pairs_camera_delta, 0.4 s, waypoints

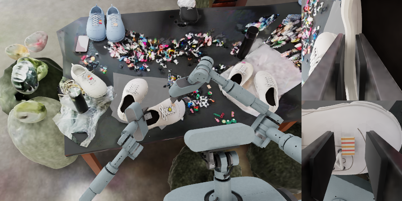R 122 -7 1222, -31 46 83, 85 -25 45, 29. L -25 50 1244, 27 -33 91, 30 92 24, 8. Camera 1244, 0 -50 -86

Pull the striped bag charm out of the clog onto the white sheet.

R: position x=-11 y=+20 z=+22 rotation rx=+0.0 ry=-0.7 rz=-0.3 grip=+1 | L: position x=+1 y=-1 z=-1 rotation rx=+0.1 ry=+0.0 rz=-0.2 grip=-8
